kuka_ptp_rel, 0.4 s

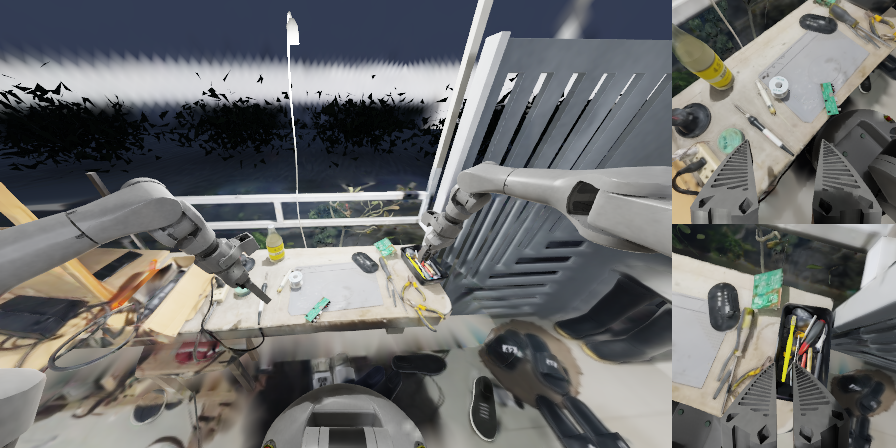R joints 41 -46 -104 -62 82 -65 14, 635 -340 110, 21 7 -97, 36 -93 1, 27. L joints 13 79 33 -122 -72 79 -13, 458 296 136, 24 -20 -95, -65 -76 0, 119. Base. Camera 45 27 666, 84 1 -54, 1 -100 0

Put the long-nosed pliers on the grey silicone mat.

R: PTP_REL {A1 6.76, A2 -15.72, A3 -10.72, A4 -27.51, A5 -19.15, A6 8.03, A7 15.16}
R: GRIP(36.2)
